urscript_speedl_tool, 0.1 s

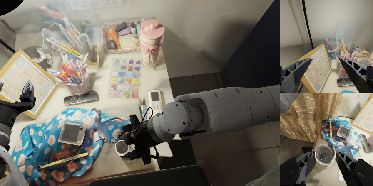R -55 691 90, -67 71 -20, -29 0 96, 46. L -383 582 263, -9 34 94, 100 0 9, 78. Camera 827, 0 93 38, 100 0 0

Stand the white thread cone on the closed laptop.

speedl(in_tool([-0.013, -0.001, 0.016, 0.00, 0.00, 0.00]), a=5) # right
rq_move(255) # right
speedl(in_tool([0.000, 0.000, 0.000, 0.00, 0.00, 0.00]), a=5) # left
rq_move(0) # left
